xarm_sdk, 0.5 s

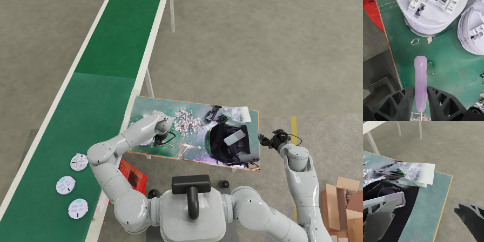R 389 -442 219, 80 15 -58, 16 -99 -3, 79. L 431 137 105, 4 8 -100, 89 -45 0, 14. Camera -105 27 1299, 49 -1 -87, -5 -100 -2
right.set_servo_cartesian([389.4, -441.6, 219.4, -177.5, -54.7, 7.2])
right.set_gripper_position(850)
left.set_servo_cartesian([431.5, 137.4, 105.4, -179.7, -5.2, 63.4])
left.set_gripper_position(155)

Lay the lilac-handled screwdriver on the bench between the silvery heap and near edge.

right.set_servo_cartesian([389.2, -441.5, 219.1, -177.5, -54.8, 7.3])
left.set_servo_cartesian([431.4, 62.4, 80.7, -180.1, -4.7, 55.5])
left.set_gripper_position(0)
